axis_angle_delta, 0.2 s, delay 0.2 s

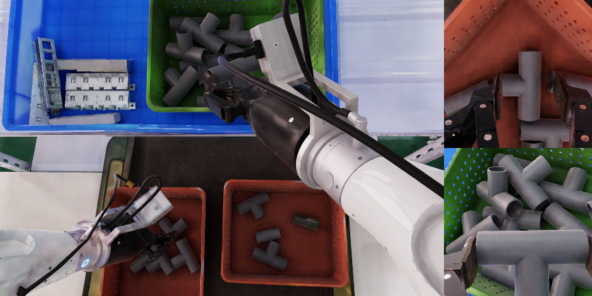R 704 44 419, 67 45 -60, 45 -88 -15, 75. L 489 186 129, 21 -27 -94, -71 -70 4, 40. Camera 455 18 896, 26 8 -96, 6 -100 -6

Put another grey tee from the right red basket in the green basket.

right position: 3.7 -0.2 -1.5; rotation: -0.28 -0.93 -0.23 8.7; gripper: 3.4
left position: 0.6 -1.5 -4.8; rotation: 0.37 0.93 -0.09 0.7; gripper: 4.1
